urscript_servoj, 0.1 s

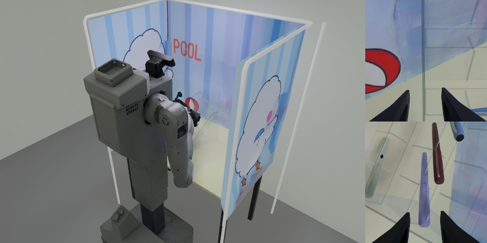R joints 0 -7 33 122 98 -30 81, 476 -1 185, 63 7 -77, 77 2 64, 34. L joints -1 21 -2 -101 13 27 27, 632 229 162, 81 -47 -35, -50 -87 1, 36. Camera -836 -994 1319, 63 54 -56, 65 -76 0
servoj([0.0035, -0.1304, 0.5733, 2.1294, 1.7134, -0.5291, 1.4203]) # right
rq_move(159) # right
servoj([-0.0107, 0.3741, -0.0416, -1.7620, 0.2232, 0.4737, 0.4735]) # left
rq_move(153) # left

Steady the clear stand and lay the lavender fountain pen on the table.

servoj([-0.0014, -0.1248, 0.5646, 2.0862, 1.6901, -0.5292, 1.3833]) # right
rq_move(165) # right
servoj([0.0259, 0.3596, -0.0650, -1.7225, 0.2027, 0.4622, 0.4549]) # left
rq_move(163) # left
